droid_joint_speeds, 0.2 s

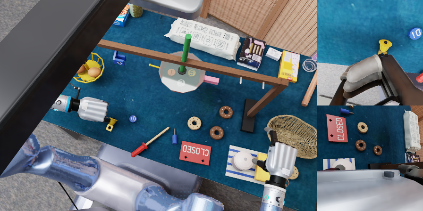R joints 0 -56 2 -106 -93 90 3, 305 -392 225, 40 50 -77, 88 2 47, 99, tips -22 47 137, -29 165 135, -29 83 76, -47 87 73, -63 88 64. L joints -41 -58 15 -99 131 60 19, 227 210 99, -9 4 -100, 11 -99 -5, 36, tips 32 81 134, 38 136 133, 36 85 76, 53 87 71, 70 91 66. Camera 21 -129 1083, 32 13 -94, 36 -93 0

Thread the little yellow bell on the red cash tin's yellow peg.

[0.00, 0.00, 0.00, 0.00, 0.00, 0.00, 0.00, 0.00, 0.000, 0.000, 0.000, 0.000, 0.000, 0.000, 0.000, 0.000, 0.000, 0.000, 0.000, 0.000, 0.000, 0.000, 0.000, -0.07, -0.24, -0.02, 0.05, -0.13, -0.18, -0.09, 0.55, 0.000, 0.000, 0.000, 0.000, 0.000, 0.000, 0.000, 0.000, 0.000, 0.000, 0.000, 0.000, 0.000, 0.000, 0.000]
